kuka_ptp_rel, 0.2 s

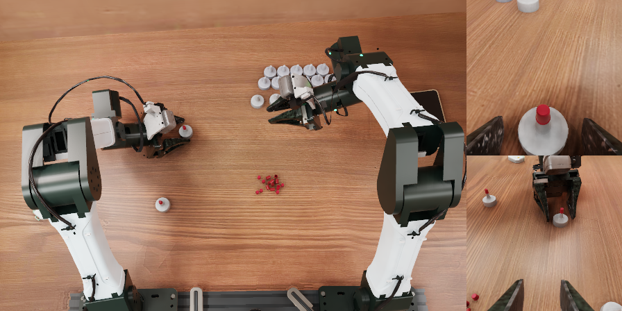R joints 6 123 92 -60 -63 -91, 383 -61 132, -9 90 -43, 99 10 -1, 27. L joints 7 129 64 -11 64 73, 398 152 16, 24 -87 -44, -96 -27 0, 56. Camera 27 9 911, 32 2 -95, -1 -100 -3

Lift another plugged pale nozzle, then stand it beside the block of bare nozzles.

R: PTP_REL {A1 0.00, A2 -0.05, A3 -0.01, A4 0.03, A5 0.05, A6 0.03}
R: GRIP(26.2)
L: PTP_REL {A1 -0.44, A2 0.62, A3 -0.45, A4 2.08, A5 -0.08, A6 -1.04}
L: GRIP(19.8)
